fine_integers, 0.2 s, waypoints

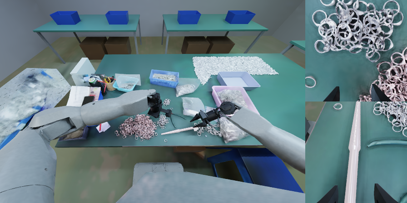R 387 -212 82, -17 73 -66, 97 23 0, 36. L 459 31 71, 0 -12 -99, -92 39 -4, 31. Base. Camera 160 59 671, 57 0 -82, -1 -100 0
38723,-21175,8244,-14792,-18727,-6748,3634,45850,3130,7108,16861,-25655,1468,3116,0,0,0

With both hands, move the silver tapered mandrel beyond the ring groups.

38810,-20657,8061,-15046,-18745,-6850,3582,44410,2205,7394,18187,-24639,1568,3260,-6,0,-3
